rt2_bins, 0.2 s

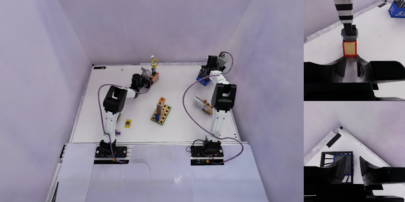R 575 -460 116, 57 -67 -48, -77 -64 -2, 46. L 552 50 49, 73 -63 -25, -65 -76 0, 31. Camera -178 27 953, 51 1 -86, 0 -100 -2

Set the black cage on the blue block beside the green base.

0 128 128 128 128 128 128 114 128 128 128 128 128 128 255
